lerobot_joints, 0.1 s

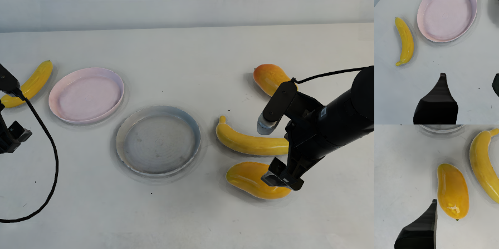R joints 28 91 -56 19 41 -42, 292 -98 107, 21 32 -92, 84 -54 0, 91. L joints 20 83 -54 -18 36 75, 350 374 145, 54 -3 -84, -59 -73 -36, 66. Camera 1 42 564, 62 3 -78, 1 -100 -4
{"right_j1.pos": 28.1, "right_j2.pos": 90.9, "right_j3.pos": -56.2, "right_j4.pos": 18.9, "right_j5.pos": 40.8, "right_j6.pos": -42.1, "right_grip.pos": 91, "left_j1.pos": 19.7, "left_j2.pos": 83.1, "left_j3.pos": -53.8, "left_j4.pos": -18.3, "left_j5.pos": 35.8, "left_j6.pos": 74.9, "left_grip.pos": 66}

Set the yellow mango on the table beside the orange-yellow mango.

{"right_j1.pos": 29.1, "right_j2.pos": 90.5, "right_j3.pos": -53.9, "right_j4.pos": 18.6, "right_j5.pos": 40.1, "right_j6.pos": -41.6, "right_grip.pos": 91, "left_j1.pos": 18.9, "left_j2.pos": 81.2, "left_j3.pos": -52.1, "left_j4.pos": -17.7, "left_j5.pos": 36.6, "left_j6.pos": 74.0, "left_grip.pos": 66}
